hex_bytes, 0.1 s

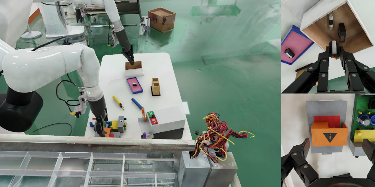R -181 776 661, 5 100 9, 3 -9 100, 91. L -68 770 1278, 32 93 -15, 50 -3 87, 19. Camera 876, -1 64 77, 100 1 0

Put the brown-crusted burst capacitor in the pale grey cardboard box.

8177D98158468017FC1578007FC803800800800FFF
